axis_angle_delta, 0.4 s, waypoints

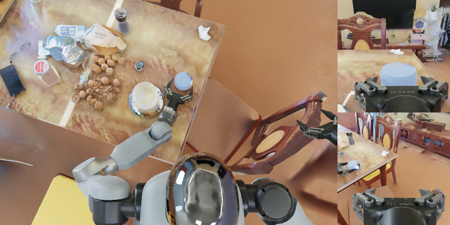R 299 -473 300, 76 29 -58, 37 -93 1, 102. L 563 -24 30, 90 -38 -21, -39 -92 1, 102. Camera -12 57 1337, 31 0 -95, -3 -100 0

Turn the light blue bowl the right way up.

left position: 1.0 -0.2 -0.8; rotation: -0.20 -0.88 -0.43 2.0; gripper: 5.1
